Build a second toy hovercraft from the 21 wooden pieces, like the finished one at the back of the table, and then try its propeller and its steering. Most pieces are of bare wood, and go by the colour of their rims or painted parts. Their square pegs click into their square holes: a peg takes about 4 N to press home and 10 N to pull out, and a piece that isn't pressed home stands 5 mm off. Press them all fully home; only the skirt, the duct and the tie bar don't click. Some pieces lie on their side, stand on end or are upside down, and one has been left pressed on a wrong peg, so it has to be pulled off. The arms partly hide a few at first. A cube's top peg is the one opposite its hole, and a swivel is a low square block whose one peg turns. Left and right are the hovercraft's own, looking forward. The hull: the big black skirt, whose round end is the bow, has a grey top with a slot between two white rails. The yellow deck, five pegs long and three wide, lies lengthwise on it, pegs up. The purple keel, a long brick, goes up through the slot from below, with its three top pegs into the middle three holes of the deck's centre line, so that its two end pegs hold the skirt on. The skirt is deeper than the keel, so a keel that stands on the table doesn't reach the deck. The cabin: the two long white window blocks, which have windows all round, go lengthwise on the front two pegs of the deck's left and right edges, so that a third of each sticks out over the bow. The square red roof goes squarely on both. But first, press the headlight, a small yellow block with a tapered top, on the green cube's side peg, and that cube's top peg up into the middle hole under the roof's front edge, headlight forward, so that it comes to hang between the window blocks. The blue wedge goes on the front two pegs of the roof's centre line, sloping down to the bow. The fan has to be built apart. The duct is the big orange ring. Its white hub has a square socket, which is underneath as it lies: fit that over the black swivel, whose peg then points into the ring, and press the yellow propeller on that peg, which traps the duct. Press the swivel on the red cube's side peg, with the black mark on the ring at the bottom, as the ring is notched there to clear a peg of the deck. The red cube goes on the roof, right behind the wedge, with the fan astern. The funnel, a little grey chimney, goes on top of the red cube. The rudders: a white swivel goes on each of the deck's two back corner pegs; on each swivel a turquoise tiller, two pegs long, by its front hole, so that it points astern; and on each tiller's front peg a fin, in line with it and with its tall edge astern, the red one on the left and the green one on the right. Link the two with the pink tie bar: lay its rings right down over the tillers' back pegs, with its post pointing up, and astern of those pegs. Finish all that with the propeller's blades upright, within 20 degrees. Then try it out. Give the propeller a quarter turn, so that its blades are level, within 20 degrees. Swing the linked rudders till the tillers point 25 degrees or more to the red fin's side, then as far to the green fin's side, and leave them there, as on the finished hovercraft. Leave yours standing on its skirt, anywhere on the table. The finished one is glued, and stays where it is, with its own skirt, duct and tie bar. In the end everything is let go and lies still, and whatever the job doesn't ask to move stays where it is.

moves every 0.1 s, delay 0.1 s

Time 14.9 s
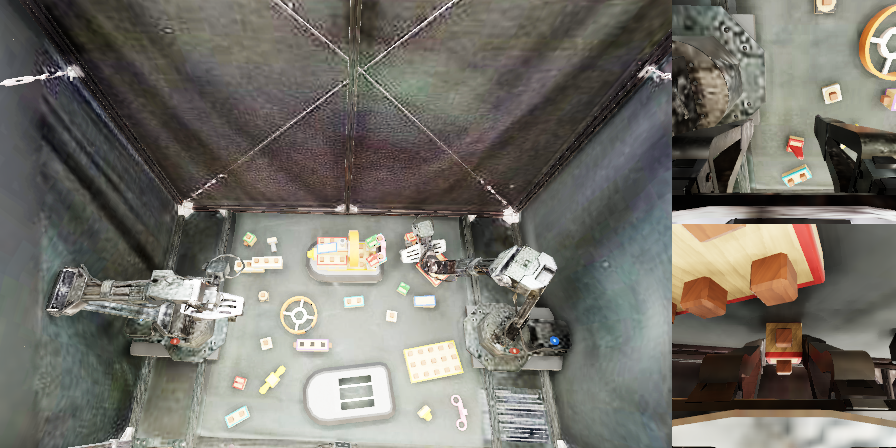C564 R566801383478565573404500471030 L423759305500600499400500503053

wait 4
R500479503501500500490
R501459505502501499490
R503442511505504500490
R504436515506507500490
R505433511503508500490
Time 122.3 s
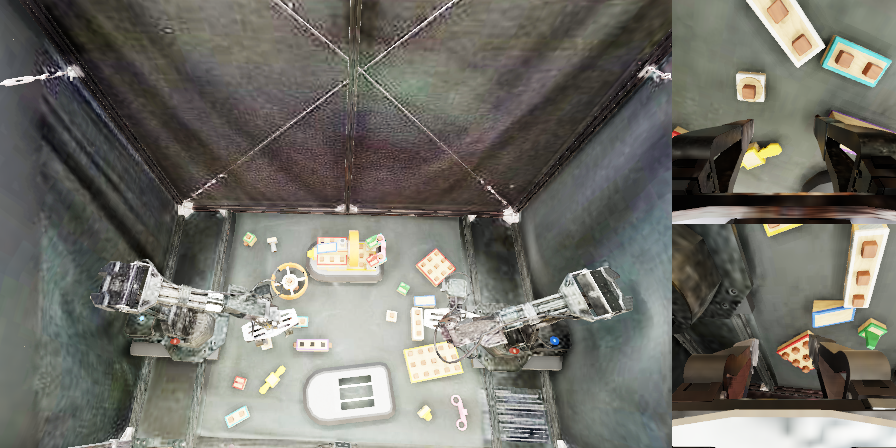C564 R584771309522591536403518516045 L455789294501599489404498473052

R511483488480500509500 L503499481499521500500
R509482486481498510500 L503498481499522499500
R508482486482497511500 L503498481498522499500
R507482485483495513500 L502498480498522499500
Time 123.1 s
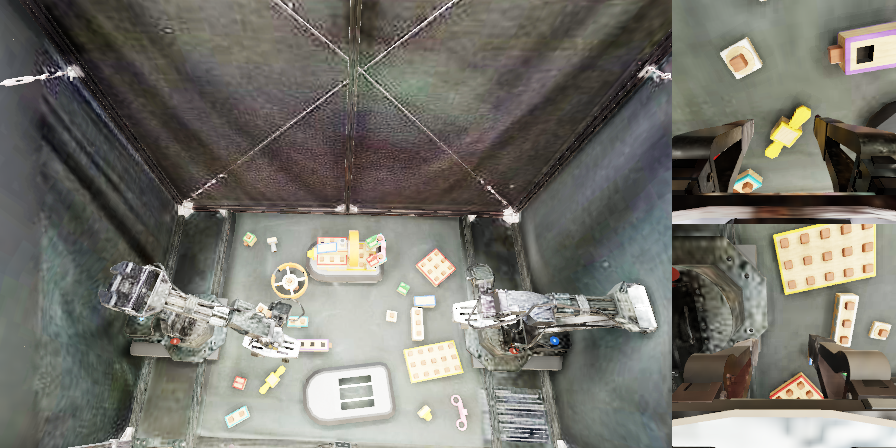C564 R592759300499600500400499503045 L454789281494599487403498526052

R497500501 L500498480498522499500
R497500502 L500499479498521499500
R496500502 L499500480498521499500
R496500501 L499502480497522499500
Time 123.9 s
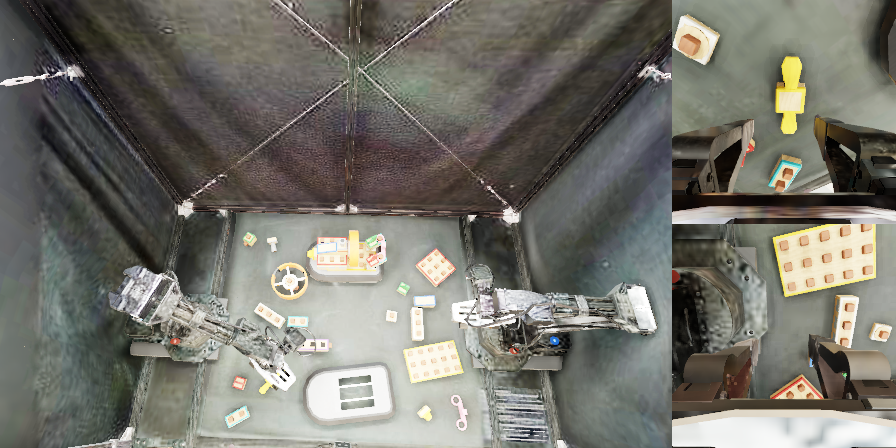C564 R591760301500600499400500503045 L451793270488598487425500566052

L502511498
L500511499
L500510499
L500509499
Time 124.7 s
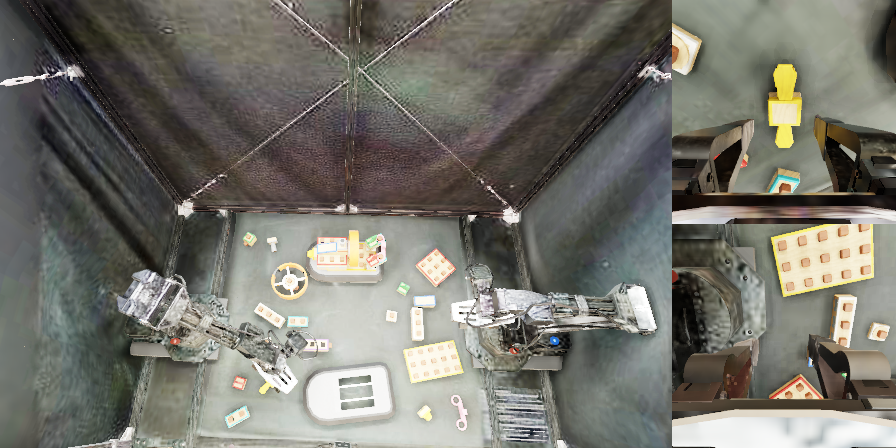C564 R591760301500600499400500503045 L452798269488598487425500567052

hold
hold
L500503499499502500500
L500506499
L500508499
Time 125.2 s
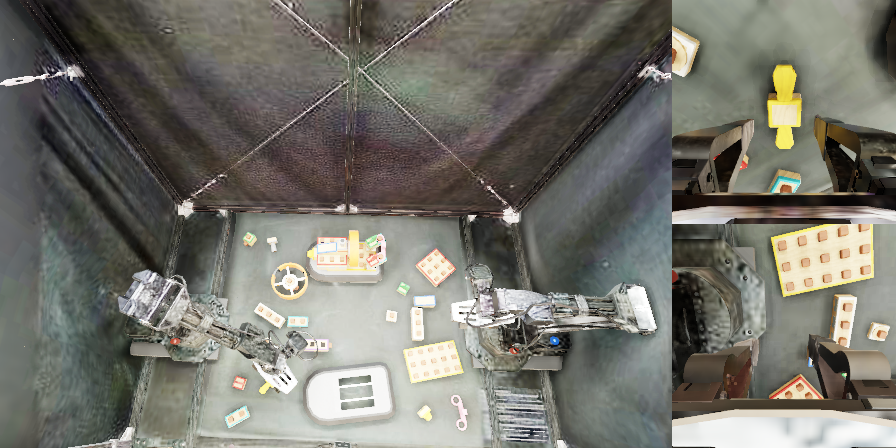C564 R591760301500600499400500503045 L452799269488598486427501568052

L500508499
L499509500
L499509500
L500508499
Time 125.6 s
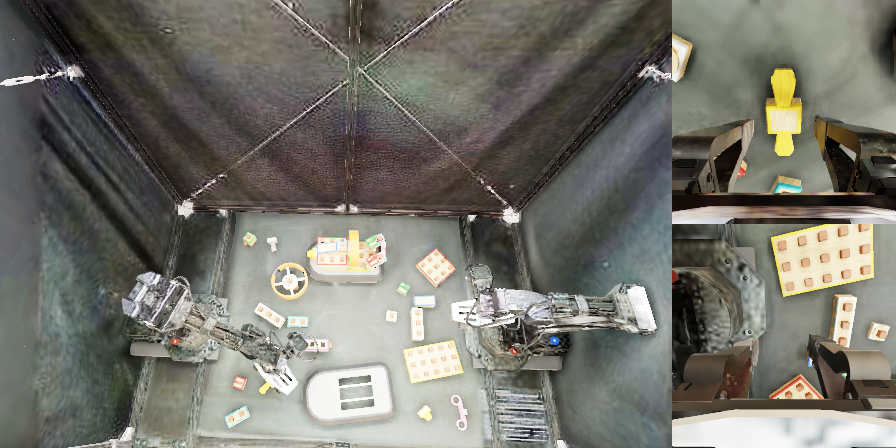C564 R591760301500600499400500503045 L452802269488598486426501568052

L499509500
L499506500
L500503500
hold
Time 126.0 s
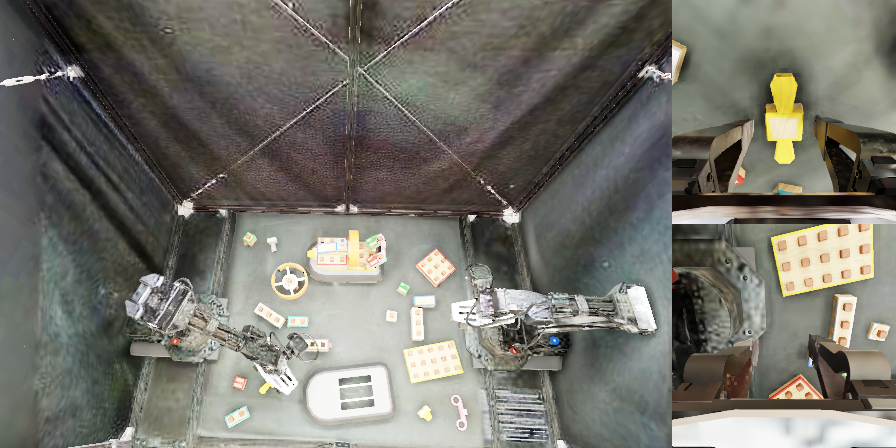C564 R591760301500600499400500503045 L452804269488598486426501568052

hold
L500500500500501499460
L499500500500501499460
L500499499500500499460
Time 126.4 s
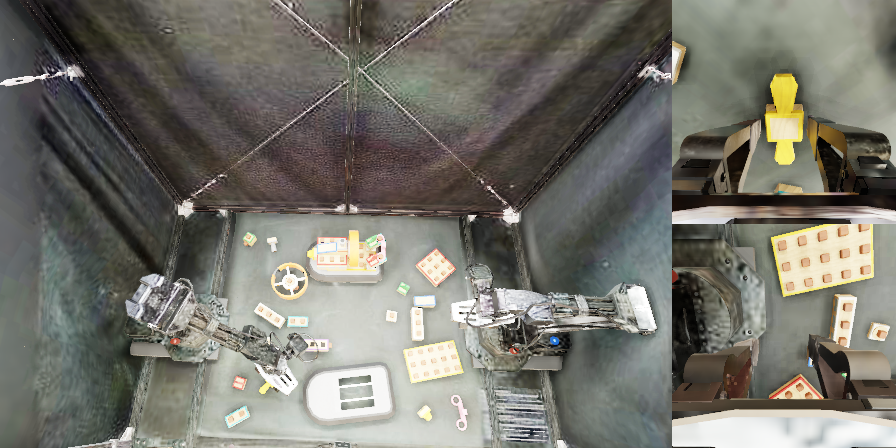C564 R591760301500600499400500503045 L452804269488598486427501568031

L500499500500500500470
L500500500500500500470
L500499500500500500470
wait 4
L501481499
L501462499
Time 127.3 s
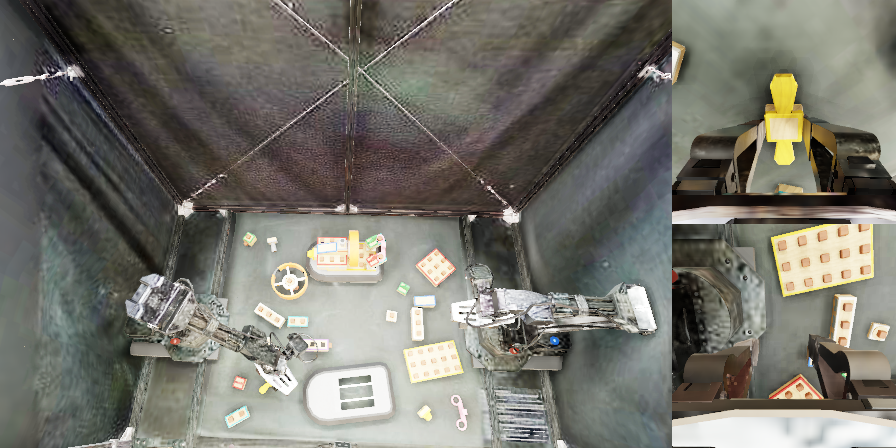C564 R591760301500600499400500503045 L451803269487598487427500568030

L519453500500495499490
L536455502500490498490
L547470506499487498490
L549482511499485498490
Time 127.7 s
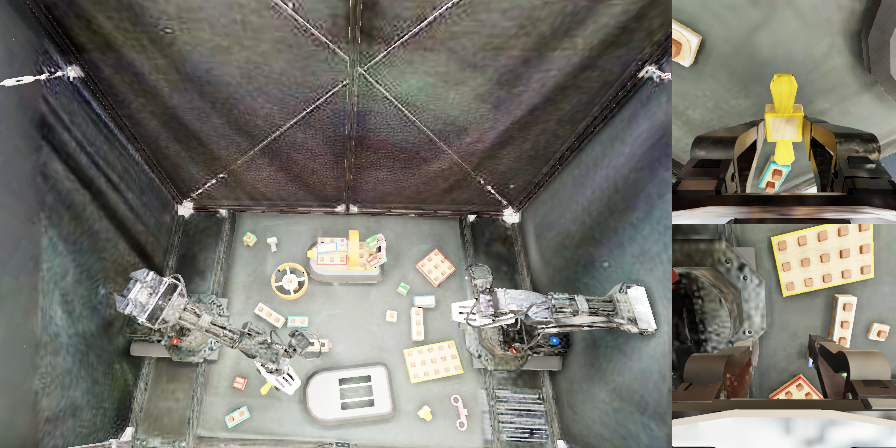C564 R591760301500600499400500503045 L458789269489598486422500563030

L548492513500485499490
L533496509500490500490
L532497511500490500490
L537497514500488499490
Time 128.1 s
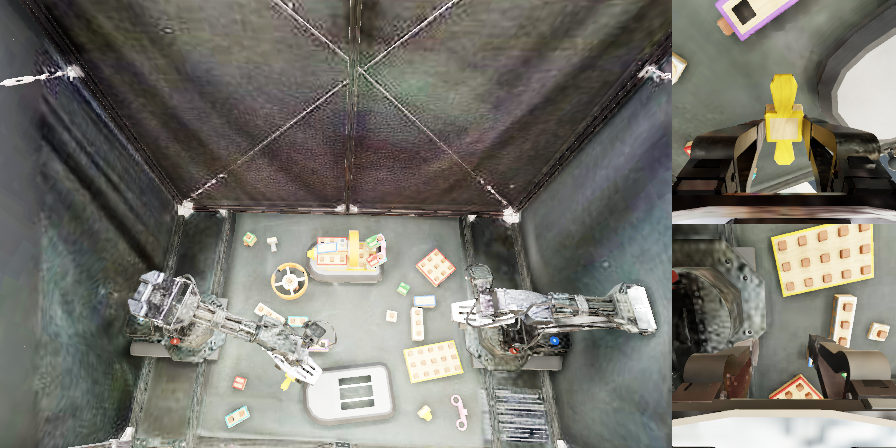C564 R591760301500600499400500503045 L470788272491598484415500553030

L544497518500485499490
L532497514500489499490
L532498515500490499490
L536498518500489499490
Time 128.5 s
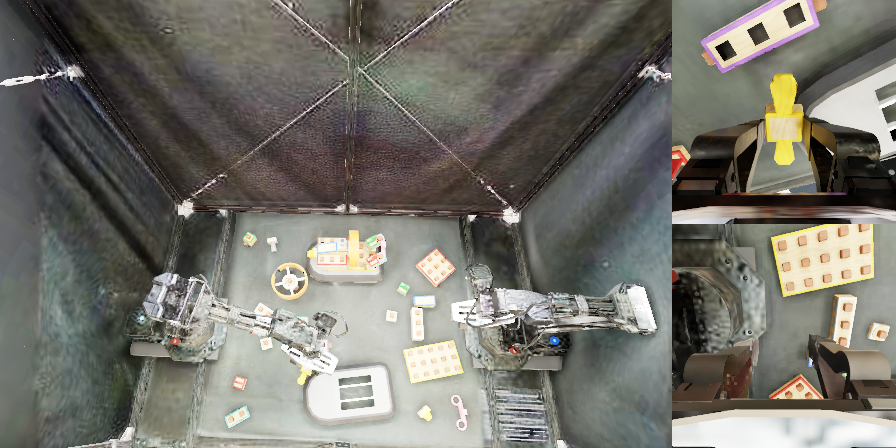C564 R591760301500600499400500503045 L480787276493598483409500542030

L542499524500486499490
L531498519500490499490
L529499521500490499490
L532499522500488499490
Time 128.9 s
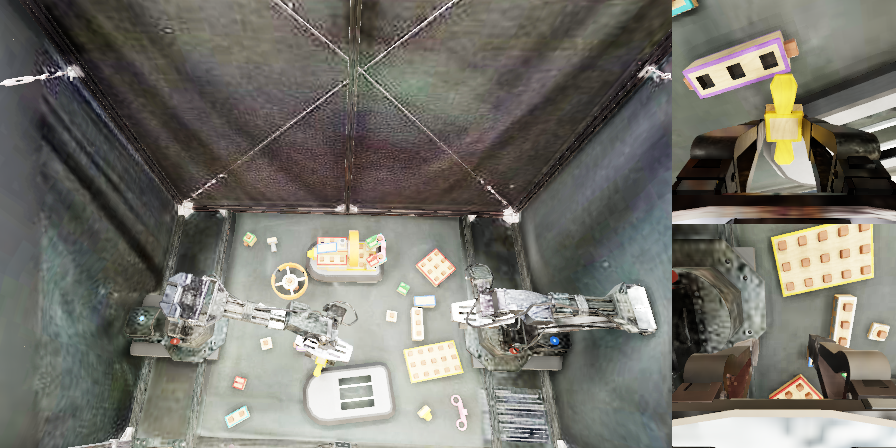C564 R591760301500600499400500503045 L490788282494598483405500531030

L539499529500486499490
L529498523500490499490
L527501524500490499490
L529503526500489499490
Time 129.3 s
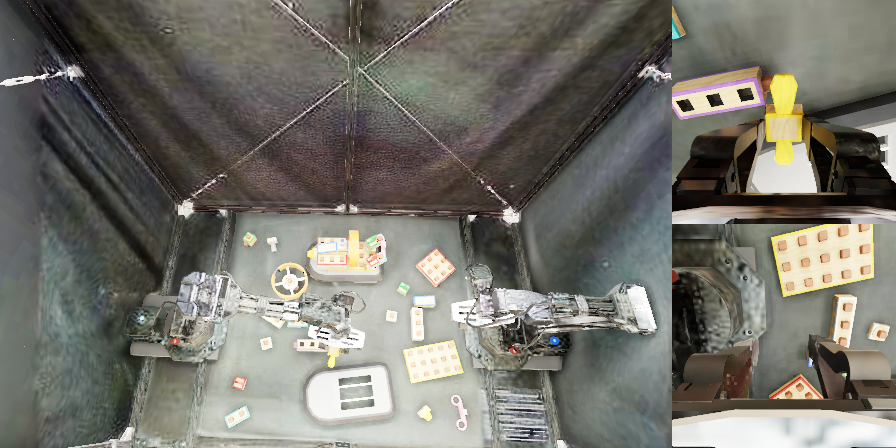C564 R591760301500600499400500503045 L499789288496598482402499520030

L534505532499486498490
L529512531500488498490
L522517524500491498490
L517518516500494498490
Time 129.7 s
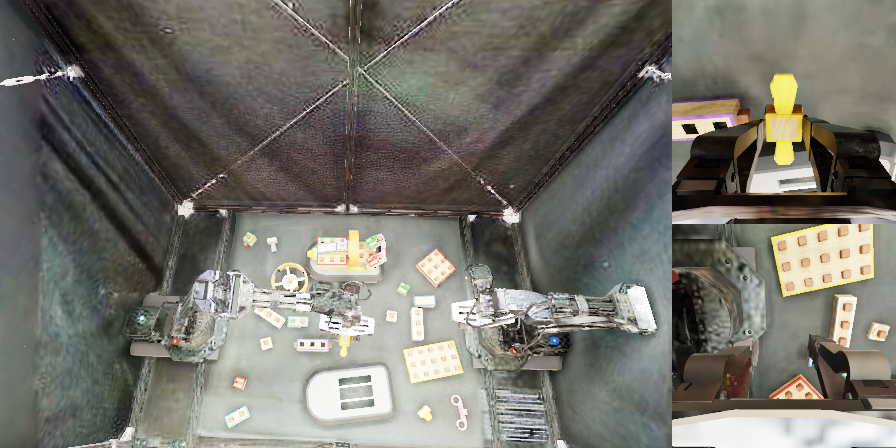C564 R591760301500600499400500503045 L507794297498598482400499508030

L514514513500495498490
L511511511500496498490
L508509509500497498490
L507507507499497498490
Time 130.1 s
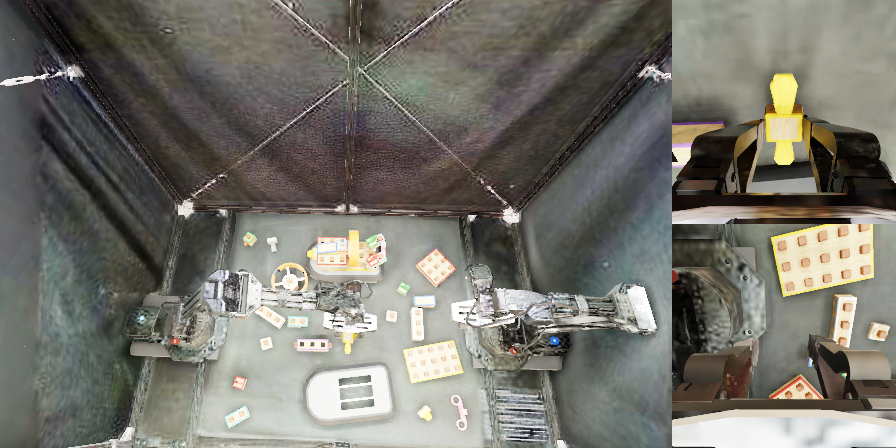C564 R591759301500600499400500503045 L509800299498598482400499506030

L505507506
L504507506
L502507507
L502507506
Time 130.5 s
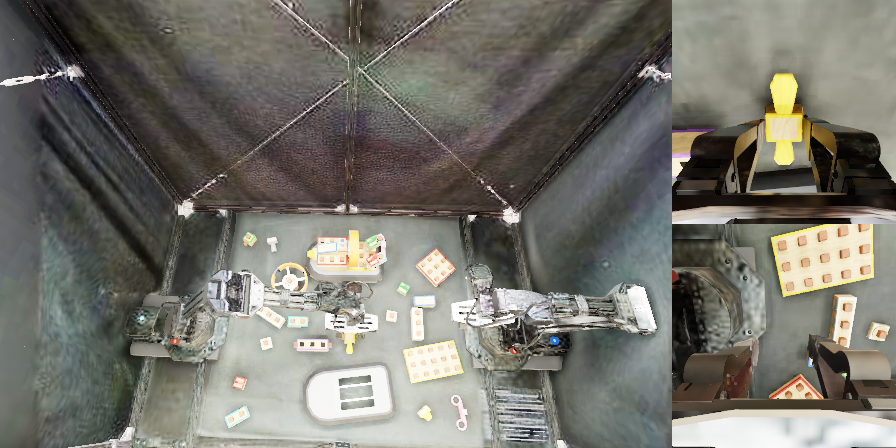C564 R591759301500600499400500503045 L510802299500598481400500504030

L502505507
L502502507
L502500507
L502499506
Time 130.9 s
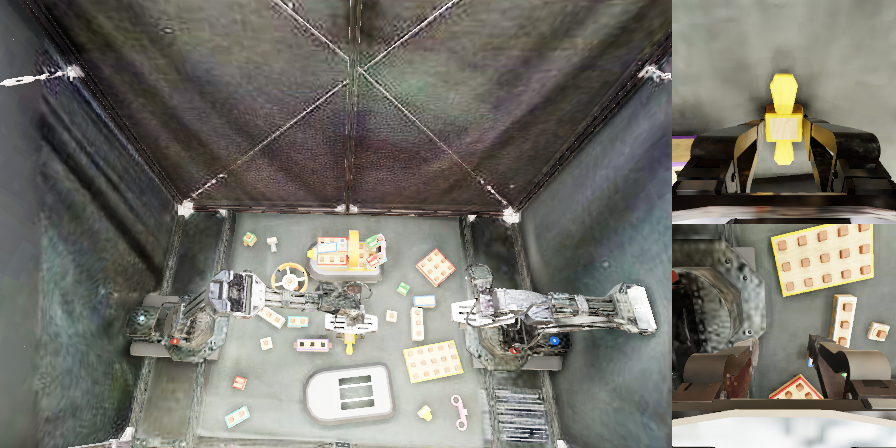C564 R591759301500600499400500503045 L510804299500598481400500504030

L502499506
L502499506
L501499506
L501499504
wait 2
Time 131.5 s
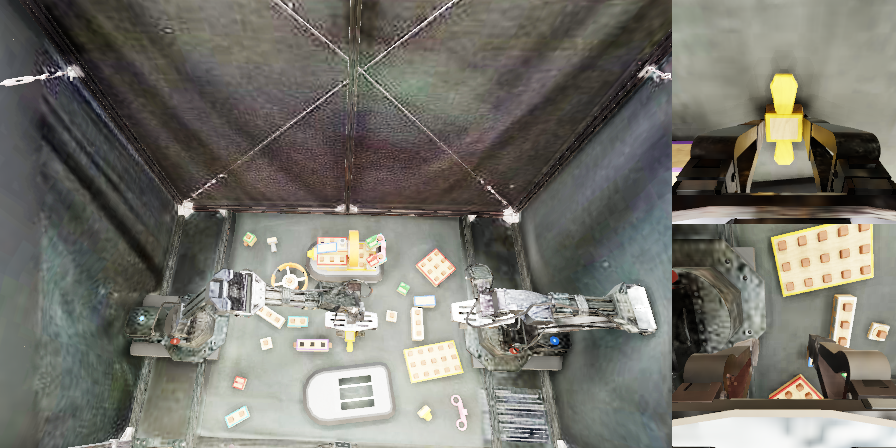C564 R591759301500600499400500503045 L510804300500598481400501503030

hold
L500499500500500500516
L500499499500500500516
L501499500500500500514
hold
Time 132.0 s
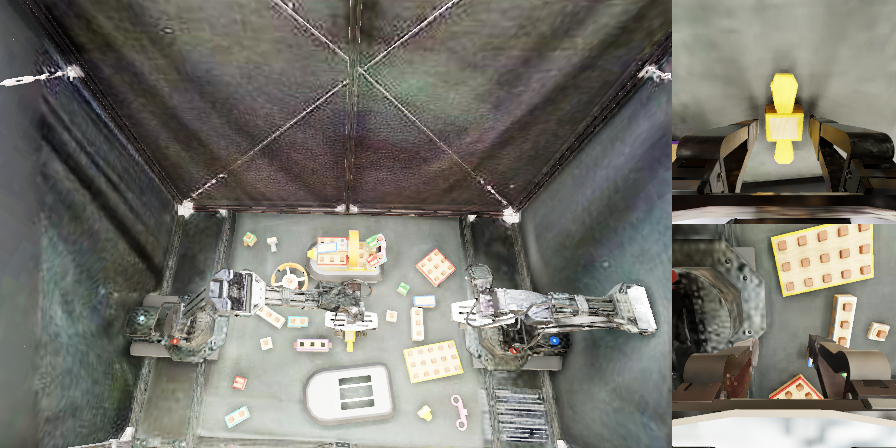C564 R591759301500600499400500503045 L510804300500598481400501503045

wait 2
L501498500
hold
L500482501501501500508
L499464503501502500508
L498464500501509499505
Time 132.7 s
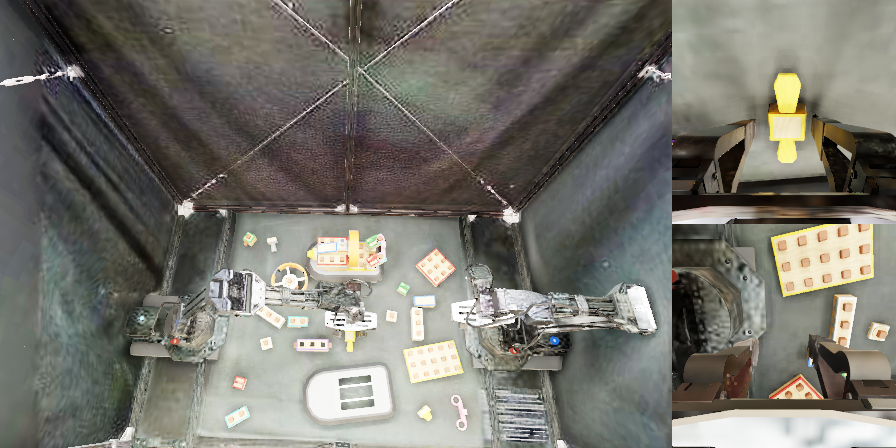C564 R591759301500600499400500503045 L509801301498598482400498505052

L497472497501516497500
L494482495502521497500
L493486493502522497500
L492487491502522497500
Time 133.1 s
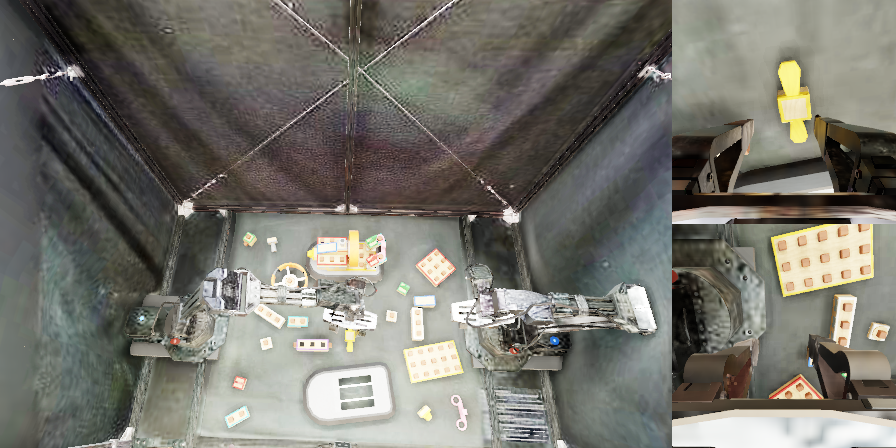C564 R591759301500600499400500503045 L507795301496599483403500525052

L491490490501522498500
L489491491501523498500
L489492491501523498500
L489491491501522499500
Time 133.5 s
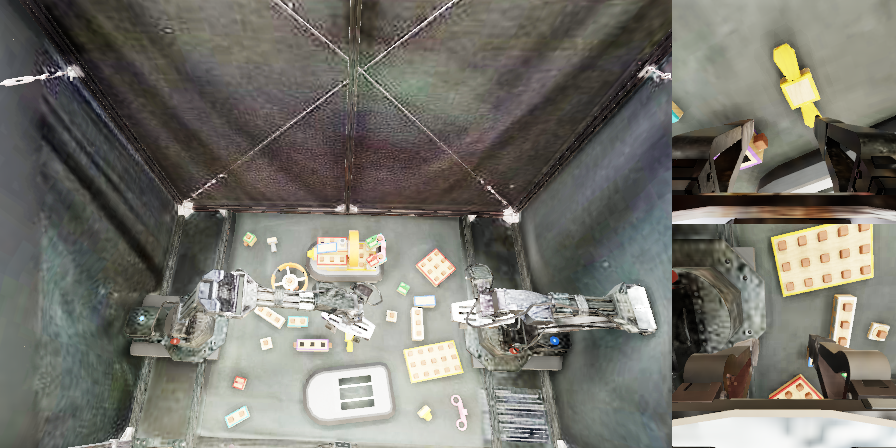C564 R591759301500600499400500503045 L504794299493599486413501550052

L488491491501522499500
L488491491501523499500
L489491492501523499500
L489492493501523499500
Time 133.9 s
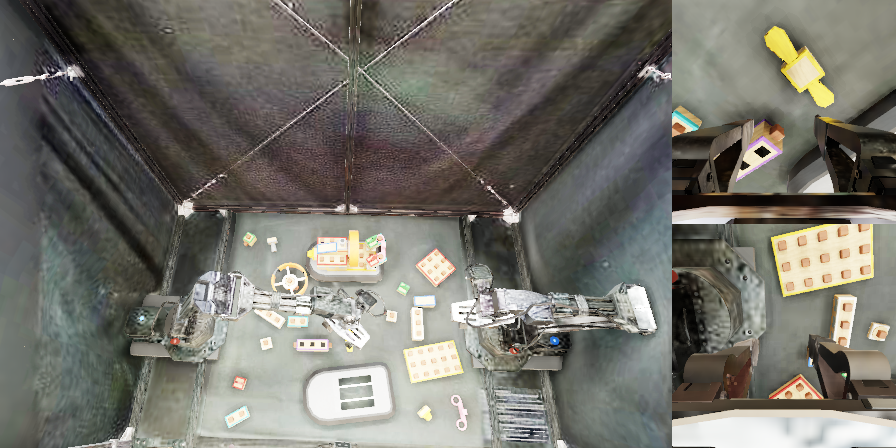C564 R591759301500600499400500503045 L500793297490599489430501571052

L489492493501522499500
L489491493501522499500
L489491493501522500500
L489491493500523500500
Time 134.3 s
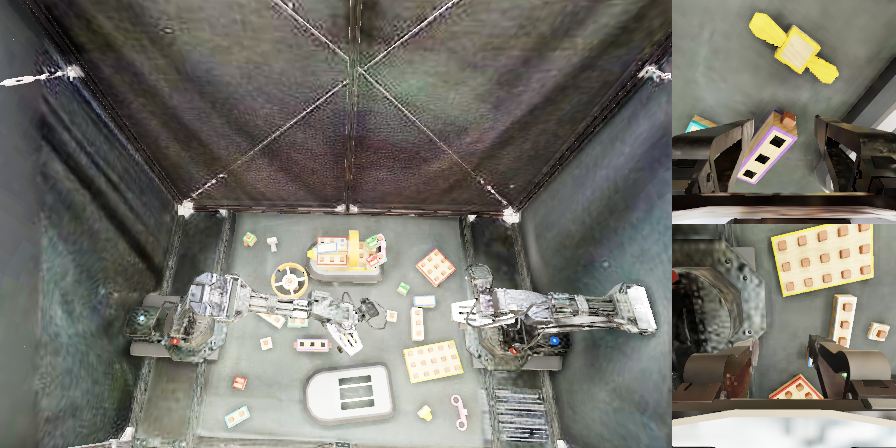C564 R591759301500600499400500503045 L497791296487599493451500587052

L489492493500523500500
L489492494500522500500
L489492493500522500500
L489492493500522500500
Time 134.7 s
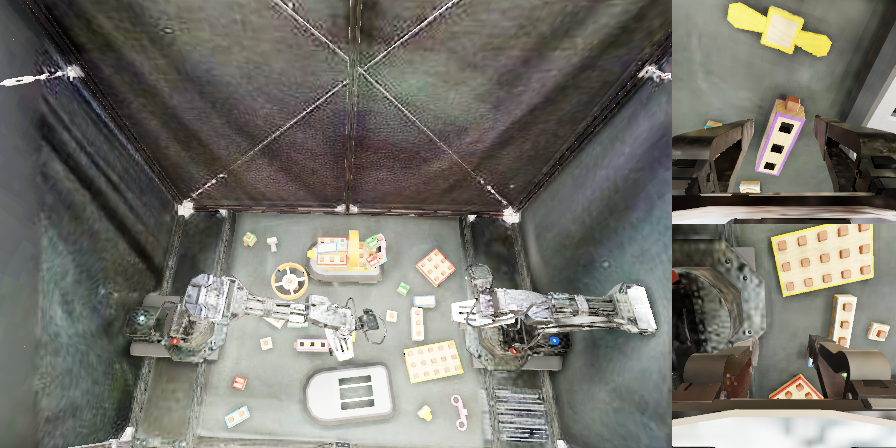C564 R591759301500600499400500503045 L493790295484599496476500597052

L489493494500523500500
L492498495500516500500
L495502496500509500500
L496504496500505500500
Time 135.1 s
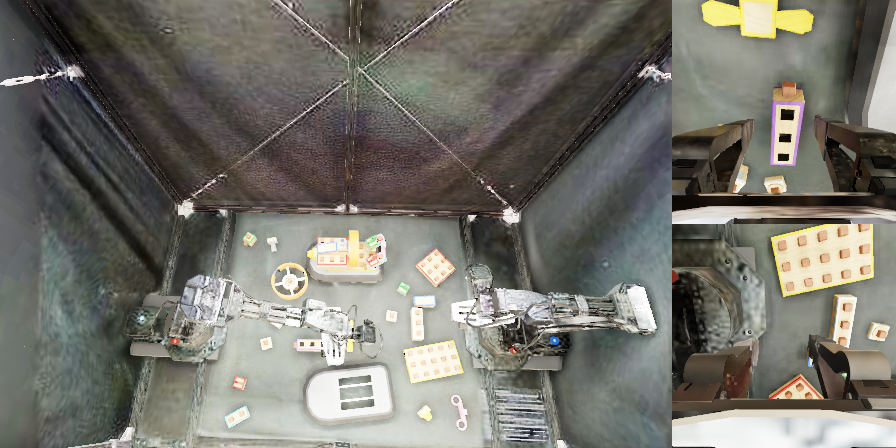C564 R591759301500600499400500503045 L491790294482598499496500600052

L497506497500504499500
L497507497500504499500
L497508496500504500500
L497506496500504500500
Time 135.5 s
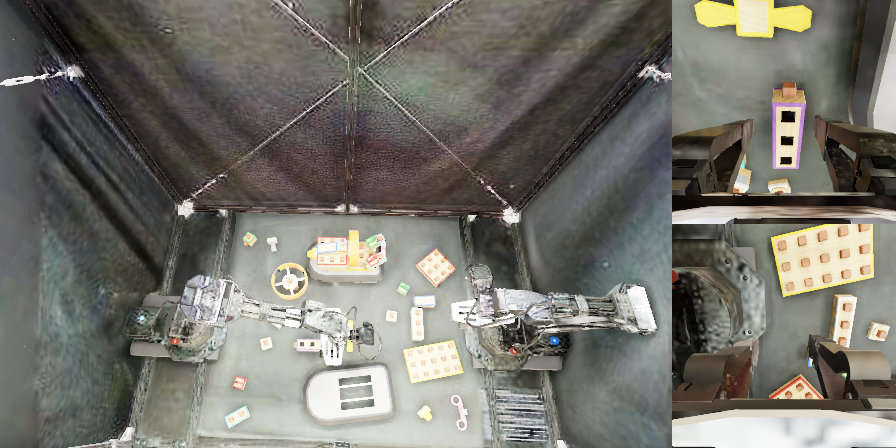C564 R591759301500600499400500503045 L490792294483599499499501600052

L497505496
L498504496
L498503496
L497503497
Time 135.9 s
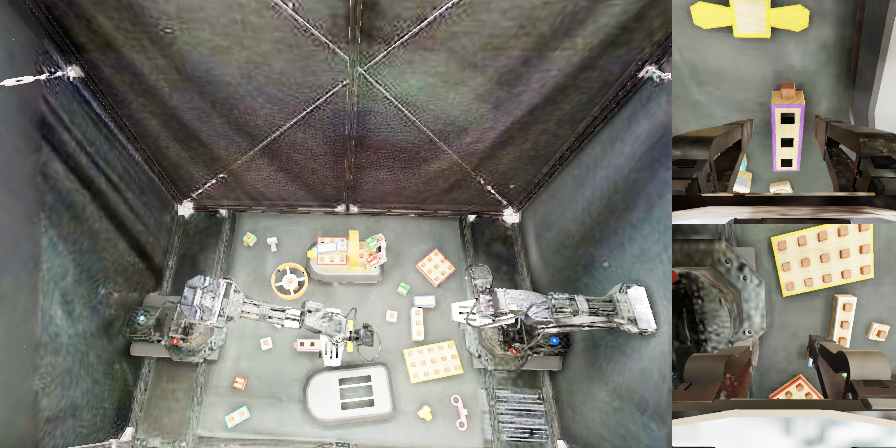C564 R591759301500600499400500503045 L490792294483599500500501600052

L498503497
L499502498
hold
hold
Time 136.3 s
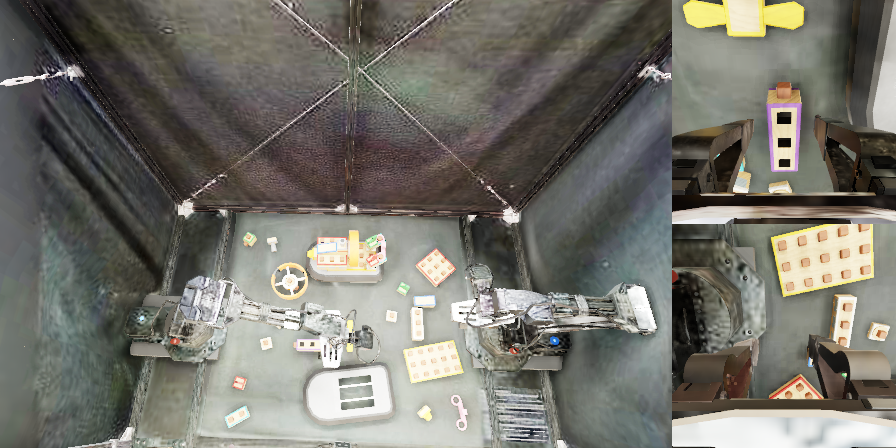C564 R591759301500600499400500503045 L490793293483599500502500600052

hold
L499503498500503500500
L499505497500506500500
L500505496500506500500
L500506498500504501500
L499507499
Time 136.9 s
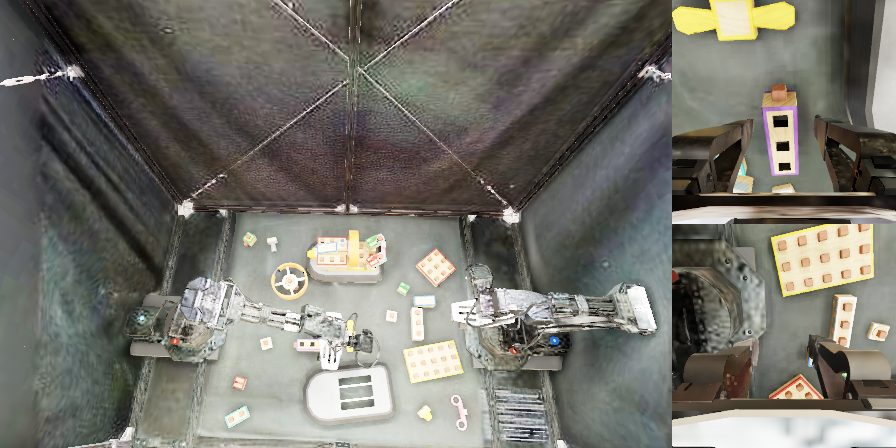C564 R591759301500600499400500503045 L489795292482598501508501600052

L499508501
L499508500
L499508500
L499508500
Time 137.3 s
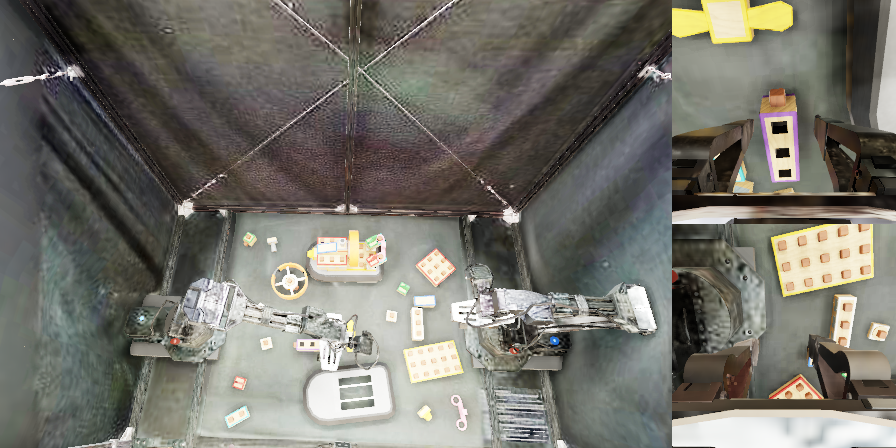C564 R591759301500600499400500503045 L489797292482598501508501600052

L499506500
L500503499
hold
hold
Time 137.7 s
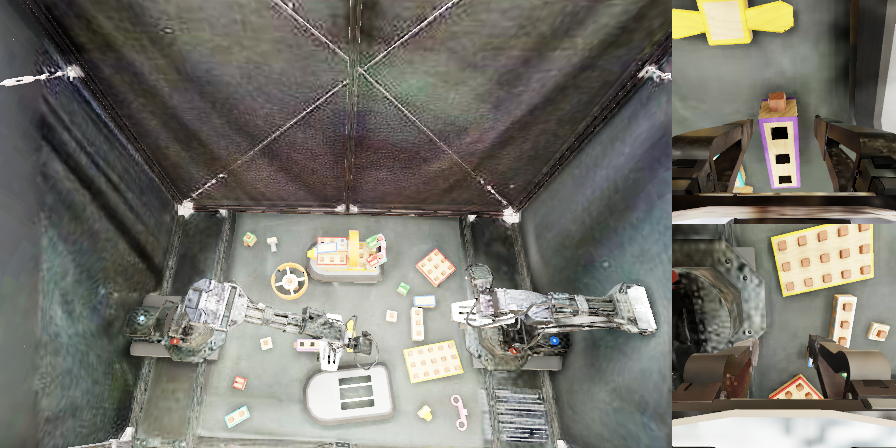C564 R591759301500600499400500503045 L489799292482598501509501600052

L500500500500500499460
L500500500500499499460
L500499500500500500460
L500499500500500500469
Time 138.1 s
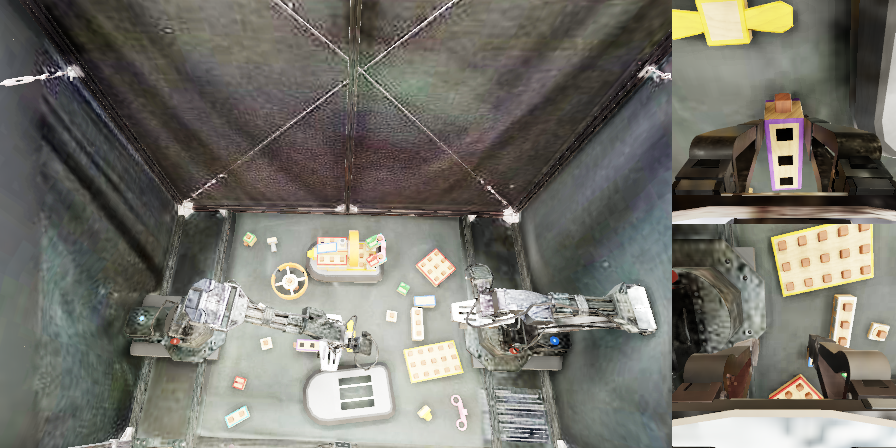C564 R591759301500600499400500503045 L489799292482598501509501600032

L500499500500499500469
L500499500500499500469
hold
hold
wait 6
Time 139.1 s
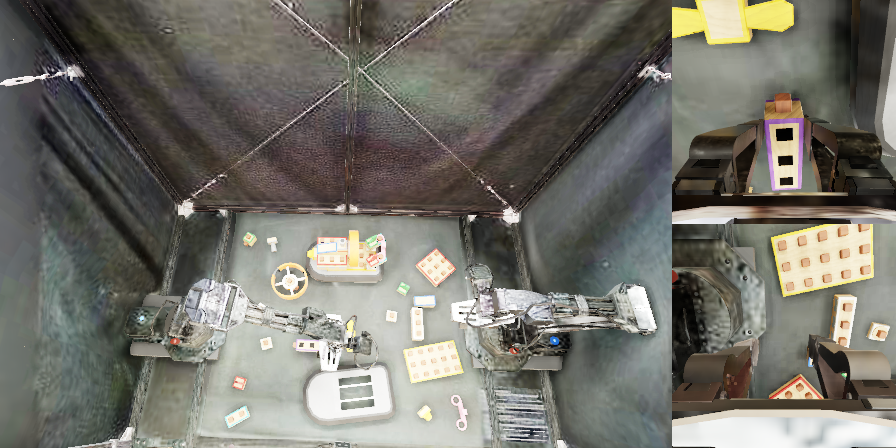C564 R591759301500600499400500503045 L489799292482598501508500600032

hold
R500500500500500500507 L501484500
R501500500501500500507 L501470500
R500500501501500500505 L503463499
L507457499
L508454499
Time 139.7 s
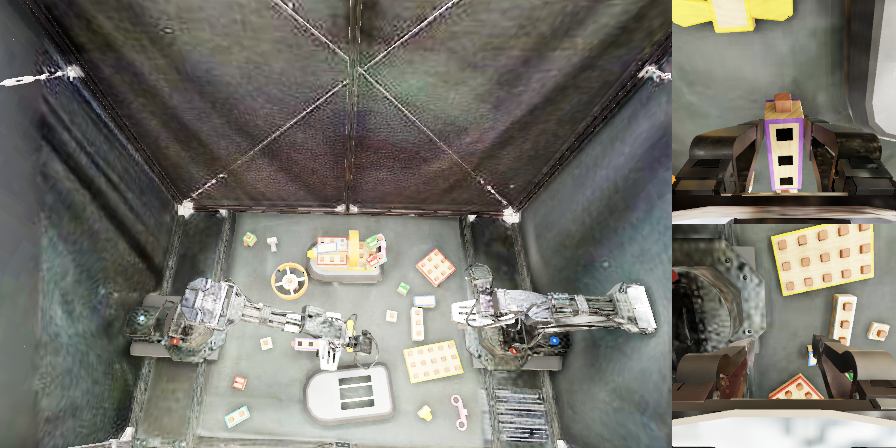C564 R591759301500600500400500503052 L489791292480598501508500600032

L508450499
L506464499
L505462499499500497490
L503459499499501497490
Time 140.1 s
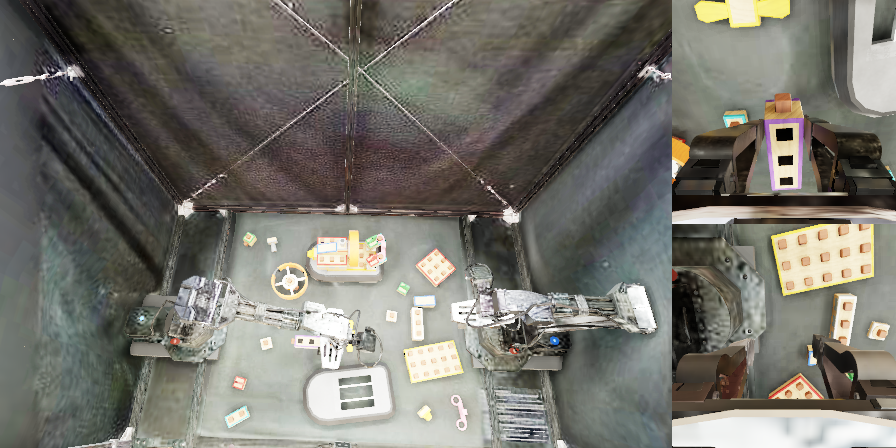C564 R591759301500600500400500503052 L490779292480598501508500600032

L503451500500500497490
L503463500500500497490
L508468500500500491490
L514469499500500484490
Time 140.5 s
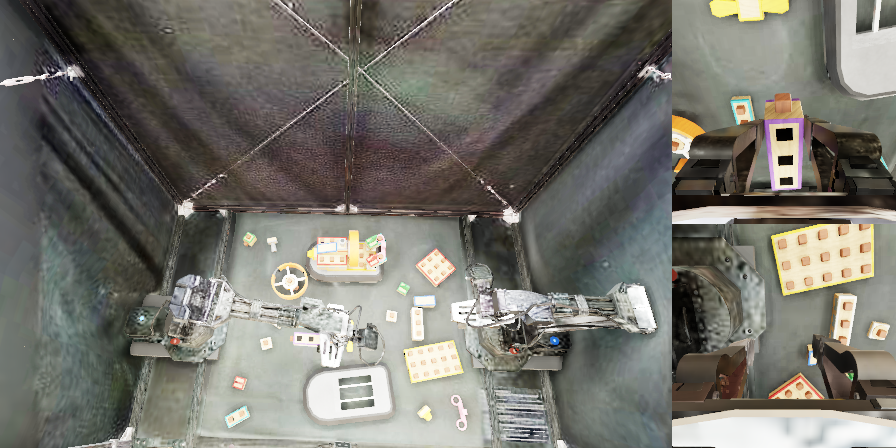C564 R591759301500600500400500503052 L490768292481598501508500600032

L522481497499501478490
L525498496499502476490
L525511496499502476490
L525514496499502476490
